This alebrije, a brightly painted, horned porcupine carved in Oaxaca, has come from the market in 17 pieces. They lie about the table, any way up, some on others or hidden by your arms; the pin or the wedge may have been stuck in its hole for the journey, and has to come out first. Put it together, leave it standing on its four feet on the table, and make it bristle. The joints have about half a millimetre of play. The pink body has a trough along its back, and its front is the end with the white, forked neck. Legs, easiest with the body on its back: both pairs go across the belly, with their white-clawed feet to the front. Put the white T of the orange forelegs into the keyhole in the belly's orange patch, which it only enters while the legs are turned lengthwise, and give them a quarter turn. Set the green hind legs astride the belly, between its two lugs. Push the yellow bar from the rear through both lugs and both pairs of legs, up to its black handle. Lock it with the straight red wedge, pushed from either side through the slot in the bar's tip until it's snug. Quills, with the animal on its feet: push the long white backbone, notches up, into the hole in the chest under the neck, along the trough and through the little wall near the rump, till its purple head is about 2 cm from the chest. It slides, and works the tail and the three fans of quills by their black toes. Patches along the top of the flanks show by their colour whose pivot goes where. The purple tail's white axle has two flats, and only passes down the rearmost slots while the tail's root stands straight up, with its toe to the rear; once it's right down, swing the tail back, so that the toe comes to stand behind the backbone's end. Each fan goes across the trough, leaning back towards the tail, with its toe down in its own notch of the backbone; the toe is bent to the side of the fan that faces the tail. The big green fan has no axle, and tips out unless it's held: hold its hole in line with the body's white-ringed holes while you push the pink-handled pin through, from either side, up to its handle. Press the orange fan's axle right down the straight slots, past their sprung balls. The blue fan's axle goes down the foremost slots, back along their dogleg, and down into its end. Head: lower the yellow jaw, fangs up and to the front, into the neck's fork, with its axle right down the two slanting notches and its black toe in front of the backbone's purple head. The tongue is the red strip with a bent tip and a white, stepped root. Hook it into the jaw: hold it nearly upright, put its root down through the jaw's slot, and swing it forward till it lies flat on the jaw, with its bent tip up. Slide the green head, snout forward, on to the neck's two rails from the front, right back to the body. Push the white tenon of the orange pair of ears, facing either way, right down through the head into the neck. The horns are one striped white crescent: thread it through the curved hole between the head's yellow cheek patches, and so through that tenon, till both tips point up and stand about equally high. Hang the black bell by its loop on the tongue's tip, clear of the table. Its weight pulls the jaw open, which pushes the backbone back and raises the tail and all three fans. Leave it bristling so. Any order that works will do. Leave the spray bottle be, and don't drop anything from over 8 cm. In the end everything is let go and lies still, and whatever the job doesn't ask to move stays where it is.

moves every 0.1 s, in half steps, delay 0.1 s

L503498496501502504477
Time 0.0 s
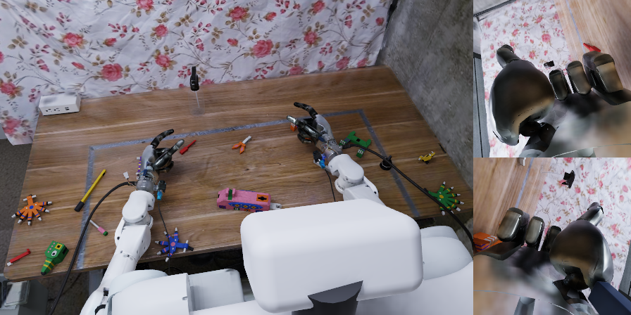C552 R543722471411475539472463412095e603702334 L451727448581478554461549578095e430703304

L507496491500506510477
L513492480503512521494
L518494473504516527500
L519494467505518531500
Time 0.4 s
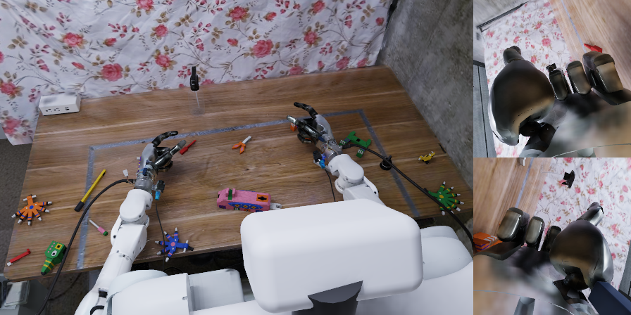C552 R543722471411475539472463412095e603702334 L453726446586485549461544581071e427702303

L522490465505520533500
L522488465505520533500
L520490465505520533500
L522494465503520535500
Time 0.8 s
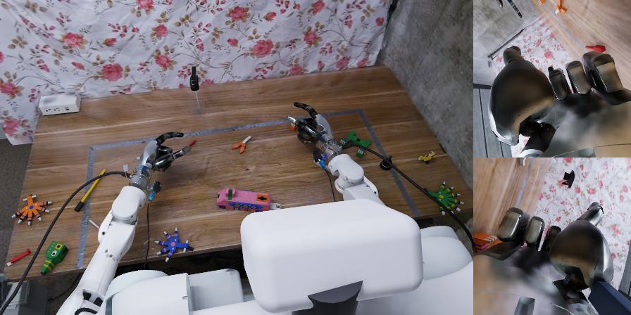C552 R543722471411475539472463412095e603702334 L457724439593504537464531588071e420697300

L522492465503520535500
L522490465505520533500
L520492465505520533500
L522492465505520535500
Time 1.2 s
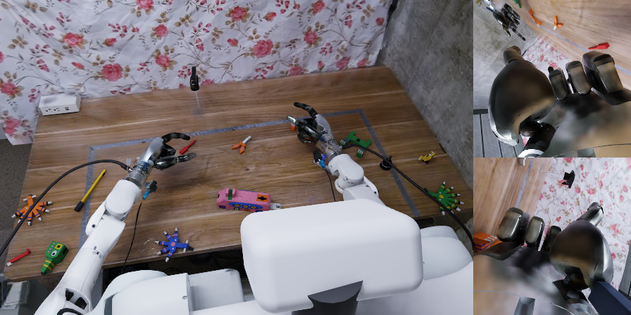C552 R543722471411475539472463412095e603702334 L462722433594525524470520593071e412691298

L522490465505520535500
L521486467505520533500
L521486469505520533500
L521486469505520535500
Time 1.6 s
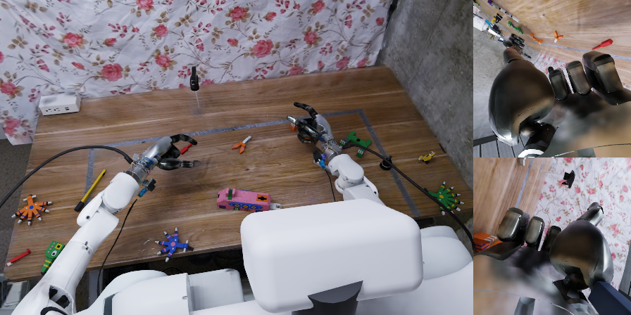C552 R543722471411475539472463412095e603702334 L466720426588547513480511597071e406684297

L521486467505520535500
L521484467505520533500
L521484467507520533500
L521484471507520531500
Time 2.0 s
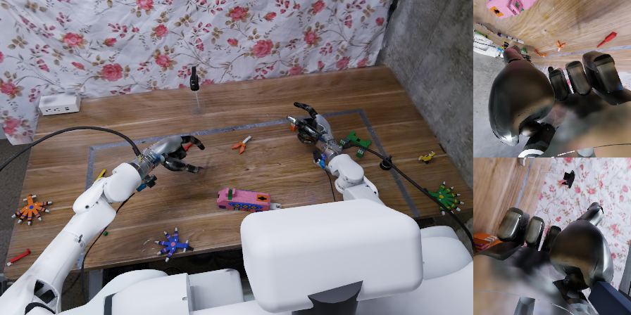C552 R543722471411475539472463412095e603702334 L471718419575566503492505600071e401677297

L518486474504518529500
L513490482503512521500
L512488486503510517500
L510494485504508515500
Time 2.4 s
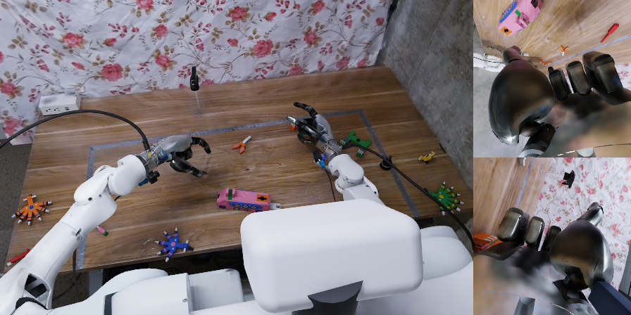C552 R543722471411475539472463412095e603702334 L474716414562578497502501600071e398672298

L510492487504508515500
L508494487502508512500
L507494491500506510500e502506502
L507496493502506510500e504508501
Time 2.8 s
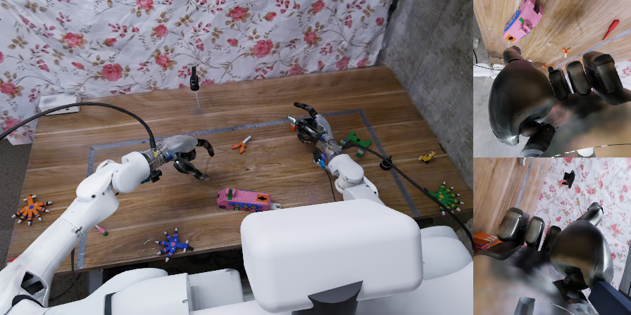C552 R543722471411475539472463412095e603702334 L475716412554584495508501600071e398670298

L511492492503506509500
L509496493501504504500
L502496500
hold
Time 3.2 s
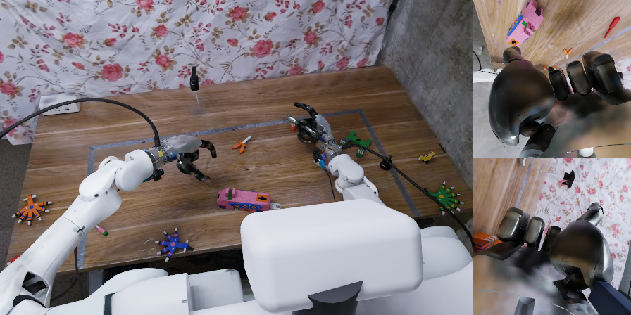C552 R543722471411475539472463412095e603702334 L477715410550586494511500599071e398671298

hold
L504510501
L508522499
L521546497
L527564496
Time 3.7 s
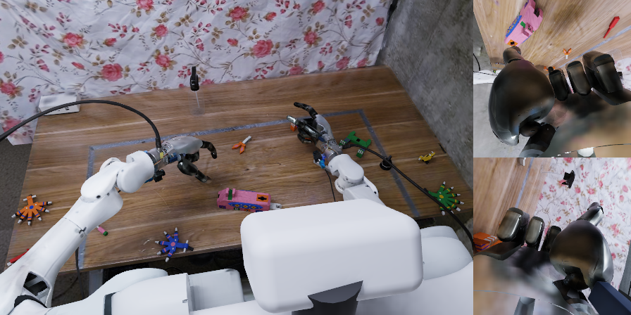C552 R543722471411475539472463412095e603702334 L477717411549587496511499599071e399672299

L523548493
L525548494
L527558498500502500500
L526554492
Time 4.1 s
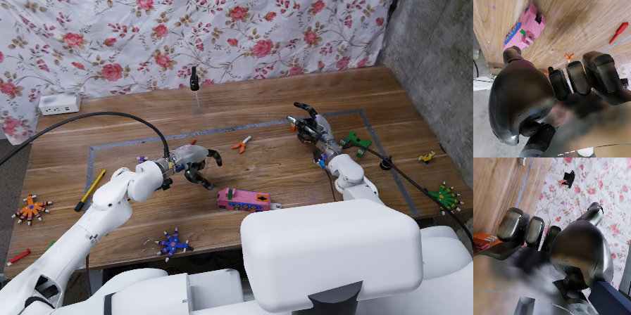C552 R543722471411475539472463412095e603702334 L481728411549587496511499599071e401677299

L527552494
L529556498
L527552494
L527542494
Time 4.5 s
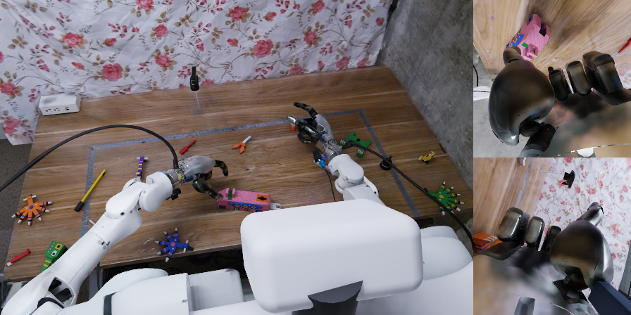C552 R543722471411475539472463412095e603702334 L486739410549587495511499599071e405683300

L523540497
L523540493
L517526495
L515522496
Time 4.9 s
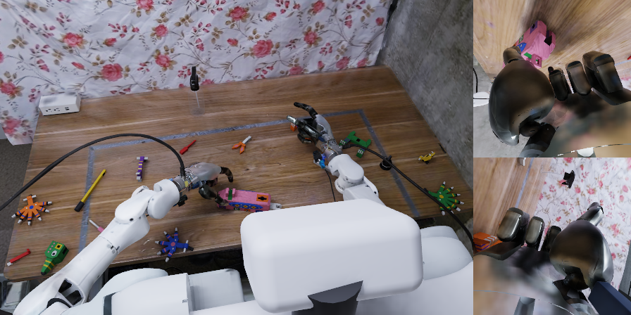C552 R543722471411475539472463412095e603702334 L489746410549587495511499599071e408686301

L515520496
L515520496
L512516498
L509510497
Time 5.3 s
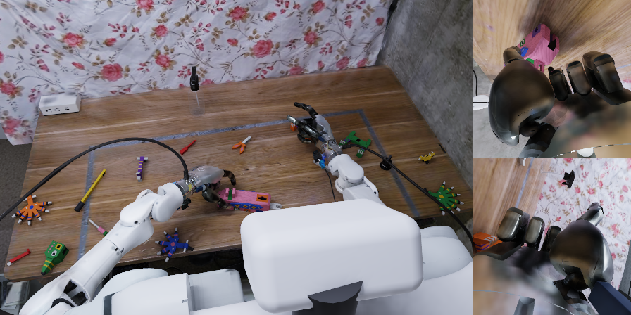C552 R543722471411475539472463412095e603702334 L491750409549587495511500599071e410688301

L510508498
L510512498
L509512497
L506508499
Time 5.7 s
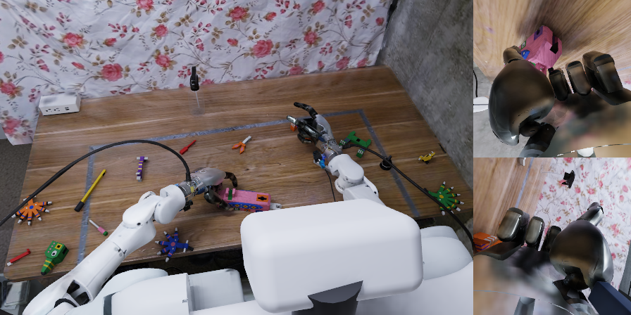C552 R543722471411475539472463412095e603702334 L492752409549587495511500599071e411689302

L506504499
L506502499500502500460
L504500499502502500460
L502500500502500500460
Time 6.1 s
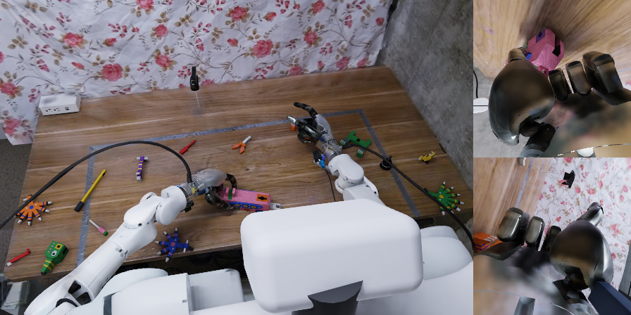C552 R543722471411475539472463412095e603702334 L493752409549587495512500599050e411690302

L502500498500500500460
L502500498500500500460
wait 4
L500492500
L500484500
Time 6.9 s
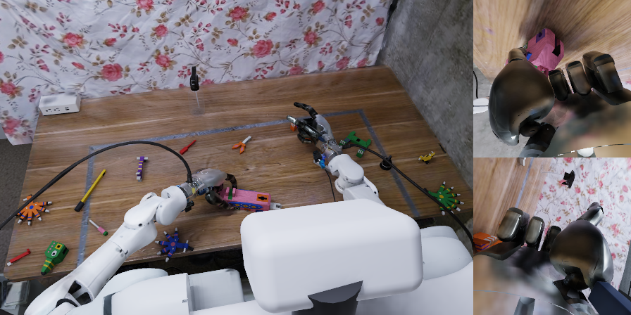C552 R543722471411475539472463412095e603702334 L493752409549587495512499599050e411689301

L487470508500492500490
L471458516500484500490
L452462525500474500490
L443472526500470498490
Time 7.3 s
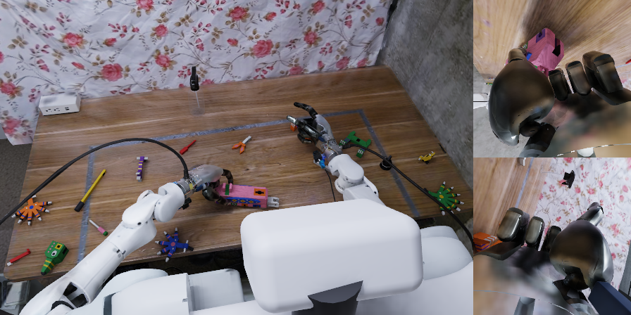C552 R543722471411475539472463412095e603702334 L489747411549587498504500600050e409688300

L459484516500478498490
L466490513500480500490
L467490515500480500490
L467490517500480498490
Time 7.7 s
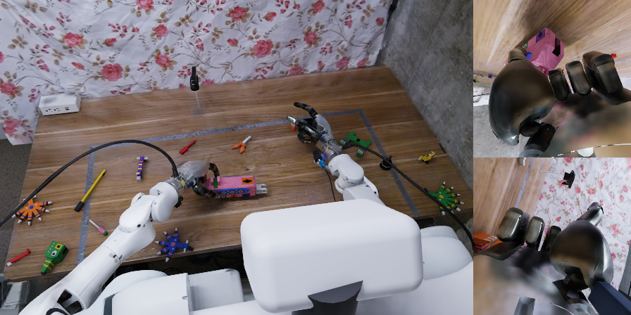C552 R543722471411475539472463412095e603702334 L480745415548587506487500599050e408687296

L475490514500486498490
L482500509500490498490
L489504508500492498490
L489508508500492498490
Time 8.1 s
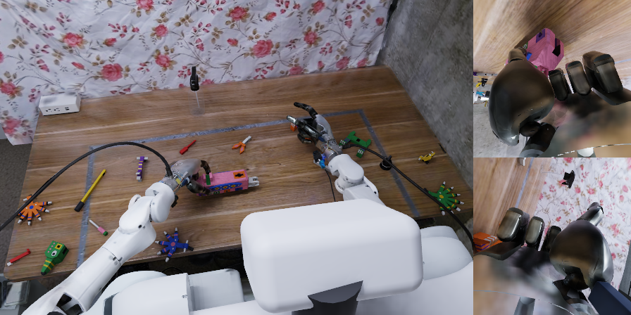C552 R543722471411475539472463412095e603702334 L475744417548587511478500597050e409688294

L489508508500494500490
L491504507500494500490
L495506505
L499510504
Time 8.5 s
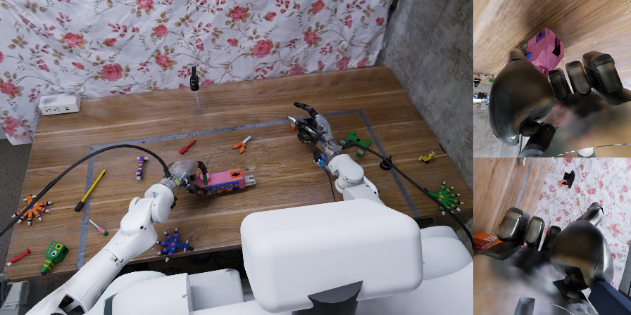C552 R543722471411475539472463412095e603702334 L473746418547587512473501596050e409689294

L502510502
L502504502
L504498503
L504496503
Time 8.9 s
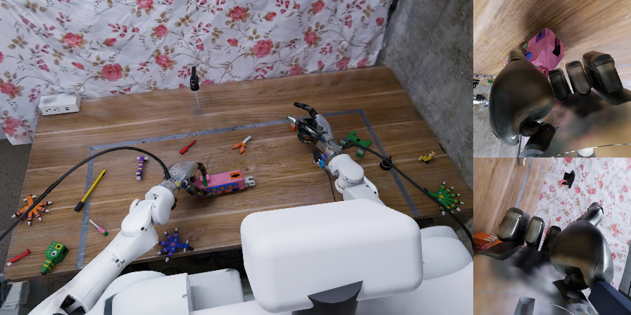C552 R543722471411475539472463412095e603702334 L473748418547587512473501596050e410689294

L502496502
L502496502
L502496502
L502496502
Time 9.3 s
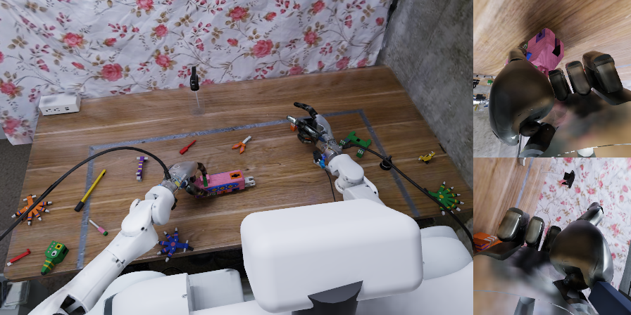C552 R543722471411475539472463412095e603702334 L473748418548587512473501596050e410690294

L502496502
L502496502
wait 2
L500500502
L500504502
L497510504
L497514504502500500490
L498514502
L498516500
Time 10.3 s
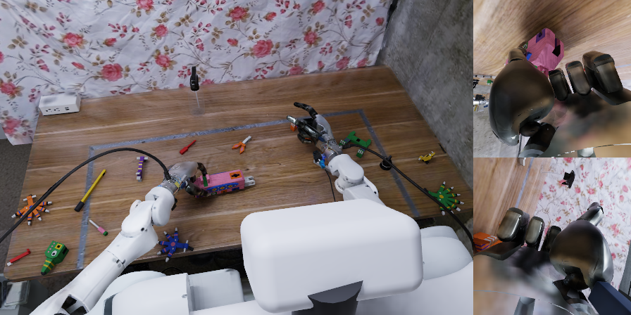C552 R543722471411475539472463412095e603702334 L473749419548587514473500596050e410690294

L498518500
L498518500
L500514500
L500510500
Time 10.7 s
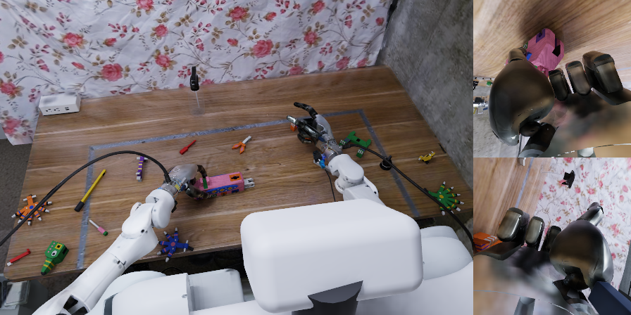C552 R543722471411475539472463412095e603702334 L472752419548587513473500596050e411691294

L500506500
L500504500
L500504500
L500504500
L498504498
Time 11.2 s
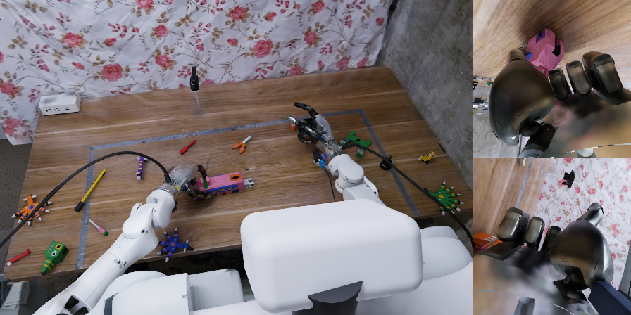C552 R543722471411475539472463412095e603702334 L473752419548587514473500596050e411691294

L498504498
L498504498
L498504498
L498504498
L498504498
hold
L500502498500500500524
L500502498500500500524
L500502498500500500519
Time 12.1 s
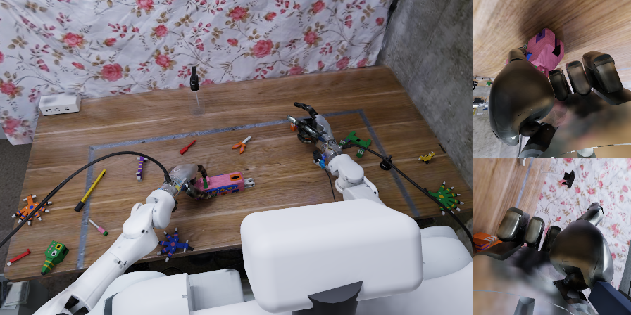C552 R543722471411475539472463412095e603702334 L473753419548587514473499596058e411691295

hold
hold
hold
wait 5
R500500500501498494460 L496494499
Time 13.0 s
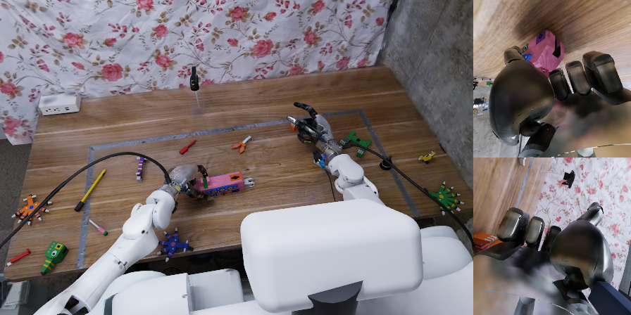C552 R543722471411475539472463412095e604702334 L473753419548587514473499596068e411691294

R500500502502496490460 L494490499
R499498504505492479466 L488480498
R497498506507488471481 L484470496
R499496508507488467495 L474460496
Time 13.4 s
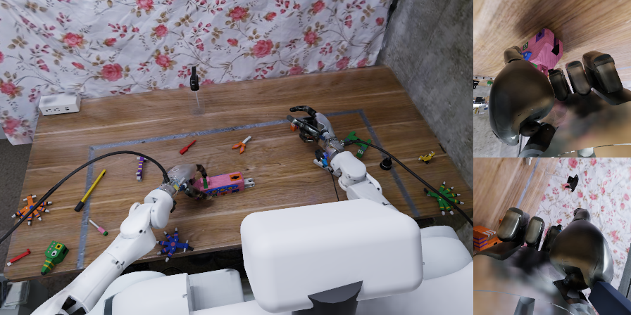C552 R543723471408484535471468410036e606700336 L472750418548587514474499596068e410689294

R497496508509486465500 L469456493
R497496508509486465500 L459454492
R499498508508488465500 L455454491
R497498504503492478500 L469474493
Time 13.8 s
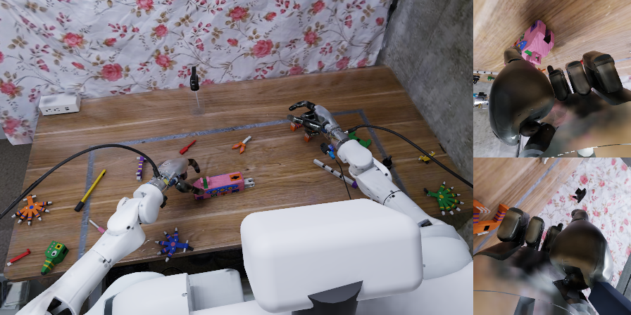C552 R543723473404506526473480406032e611695340 L466741417549586514473500596068e406684291

R495496503505490479500 L477486494
R495502503507488469500 L481488493
R501496508508488463500 L484488498
R499494508509486465500 L492494499
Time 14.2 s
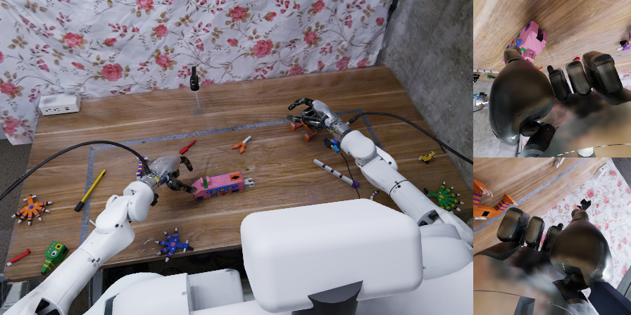C552 R543723474405524520477489403032e615690343 L461738416548587514473499596068e403680289

R495494507509486465500 L500500498
R497498508508486465500
R497496508508486463500
R499496508508486463500
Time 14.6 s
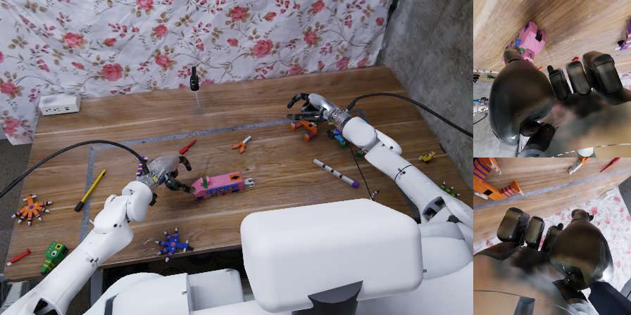C552 R543723475413547513485500401032e618684348 L460738416548587514473499596068e402680289

R497494508509486465500
R497494508509486465500
R497496508508486465500
R497496508508488463500
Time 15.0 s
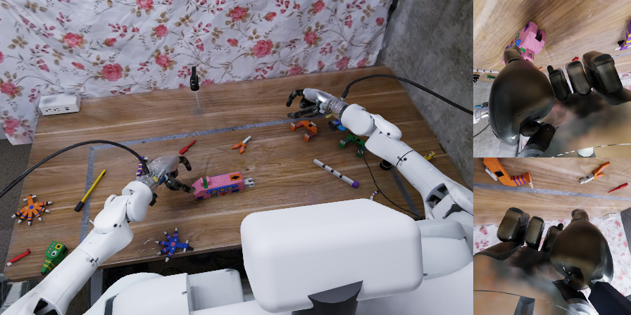C552 R542723476426567508496508400032e619679353 L460738416548587514473499596068e402680289

R497496508510488463500
R495496505508486465500
R497496506508486465500
R497494508509486465500
